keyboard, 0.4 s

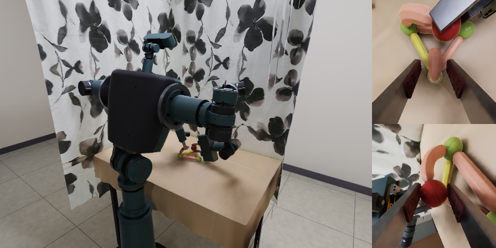R 52 588 1198, -66 35 67, 25 94 -25, 33. L -7 581 1204, 31 95 3, 19 -3 -98, 34. Camera 656, 0 34 94, 100 0 0

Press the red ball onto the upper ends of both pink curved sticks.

R> x12 L> a1 f4
